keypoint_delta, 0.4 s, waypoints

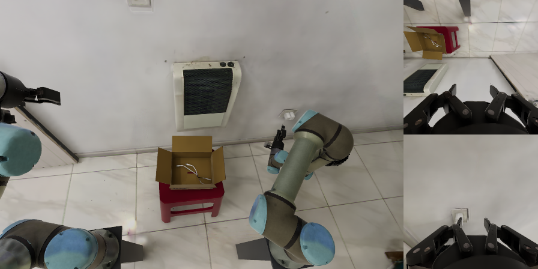R 636 1155 751, 32 -8 94, 1 -100 -9, 61. L -419 495 379, -4 88 47, -99 1 -11, 88. Camera 1617, 7 86 51, 100 -8 0

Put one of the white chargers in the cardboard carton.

R549549588532524480531515495
